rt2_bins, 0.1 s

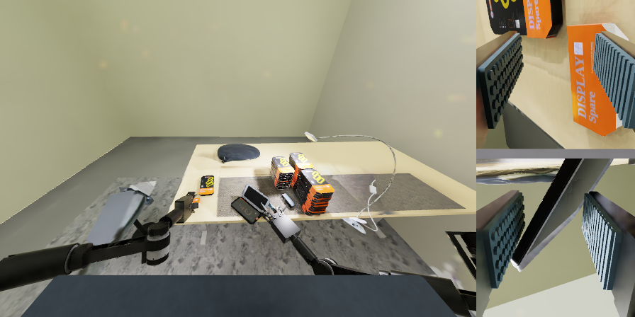R 568 -153 52, 89 44 -10, -43 90 8, 35. L 588 248 71, 79 0 -62, -62 0 -79, 43. Base. Camera 103 0 705, 81 0 -58, 0 -100 0

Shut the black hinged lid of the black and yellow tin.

0 128 129 129 128 128 128 140 128 128 128 128 128 128 110 128 128 128
